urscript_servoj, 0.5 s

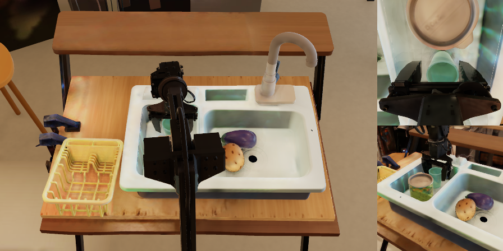R joints 4 16 5 -1 68 8, 356 22 79, 0 0 -100, 7 100 0, 51. Camera -229 -3 847, 60 -1 -80, -3 -100 -1
servoj([0.0744, 0.2820, 0.0794, -0.0191, 1.1806, 0.1416])
rq_move(2)

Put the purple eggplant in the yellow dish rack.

servoj([0.0740, 0.2353, 0.0506, -0.0235, 1.2333, 0.1338])
rq_move(0)
